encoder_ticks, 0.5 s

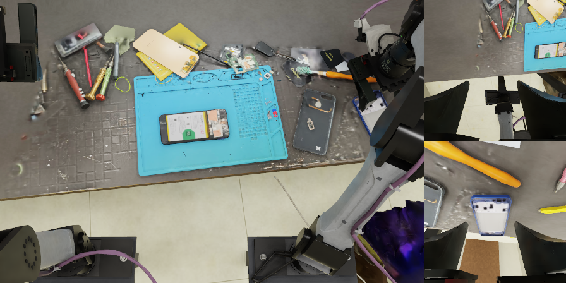R joints -25 126 101 -65 0 -45, 347 -421 46, -1 0 -100, 35 -94 -1, 87. L joints 12 84 111 -88 4 11, 267 280 319, 47 3 -88, 1 -100 -2, 87. Camera -1 0 852, 29 -4 -96, 0 -100 5
1759,3484,3195,1307,2050,1532,87,2184,3009,3307,1043,2097,2169,87

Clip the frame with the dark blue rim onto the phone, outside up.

1757,3495,3193,1312,2045,1524,87,2184,3009,3307,1043,2097,2169,87
